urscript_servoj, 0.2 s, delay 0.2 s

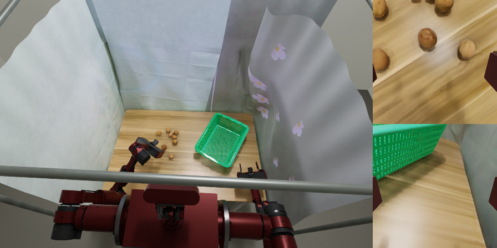R joints 71 -68 -83 -117 16 31 -9, 387 -422 103, 93 0 -37, 10 -96 25, 92. L joints -101 -103 137 -123 8 112 -10, 458 149 136, 40 -27 -88, -55 -84 1, 92. Camera -97 -39 1393, 51 1 -86, 5 -100 2
servoj([1.2389, -1.1950, -1.4430, -2.0488, 0.2831, 0.5385, -0.1516]) # right
rq_move(1) # right
servoj([-1.7636, -1.8003, 2.3856, -2.1423, 0.1341, 1.9480, -0.1816]) # left
rq_move(1) # left

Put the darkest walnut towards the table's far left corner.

servoj([-1.7672, -1.8016, 2.3871, -2.1385, 0.1372, 1.9516, -0.1794]) # left
rq_move(110) # left
